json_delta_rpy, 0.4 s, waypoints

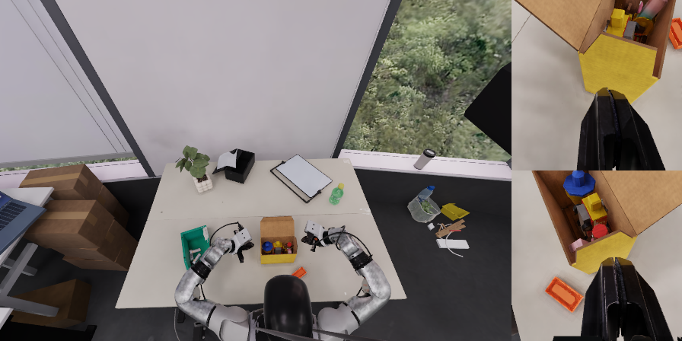R 313 -112 163, 20 65 -73, 93 -35 -7, 1. L 296 106 136, 29 -68 -67, -91 -41 3, 0. Camera -57 70 1039, 65 3 -76, 3 -100 -1

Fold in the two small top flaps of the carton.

{"right": {"position": {"x": 0.9, "y": -4.1, "z": -13.8}, "rotation": {"roll": 2.7, "pitch": -3.3, "yaw": 3.2}, "grip": 0.00}, "left": {"position": {"x": 0.0, "y": -0.9, "z": -0.1}, "rotation": {"roll": 0.0, "pitch": -0.3, "yaw": -0.3}}}
